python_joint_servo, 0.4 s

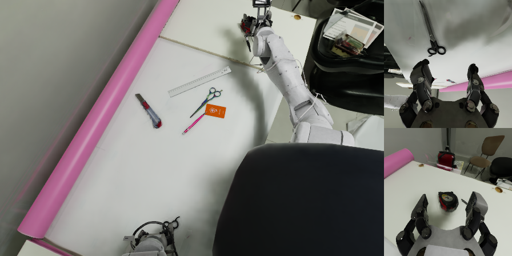R joints -94 -46 137 -76 -53 23 24, 284 -881 135, 40 -88 -27, -91 -41 0, 95. L joints 169 44 -160 -126 -175 -18 53, 309 84 69, 14 -26 -95, 88 48 0, 83. Camera 211 23 917, 15 -35 -92, -92 -39 0
right.servo_j([-1.644, -0.808, 2.385, -1.331, -0.933, 0.393, 0.417])
right.gripper.move(0.095)
left.servo_j([2.957, 0.760, -2.787, -2.203, -3.060, -0.308, 0.919])
left.gripper.move(0.083)

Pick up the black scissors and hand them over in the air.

right.gripper.move(0.096)
left.servo_j([2.985, 0.786, -2.687, -2.268, -3.004, -0.408, 0.833])
left.gripper.move(0.032)
